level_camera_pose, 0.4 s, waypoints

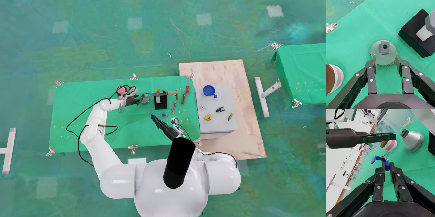R -68 1267 330, -70 18 69, 50 81 30, 12. L -181 1304 502, 40 80 45, 78 -4 -63, 39. Camera 1415, 0 95 30, 100 0 0
R483817333430518569550581530012 L455826376540580545578496437039

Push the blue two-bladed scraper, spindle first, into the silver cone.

R483817333430518569550581530000 L458834379538582544576500435038
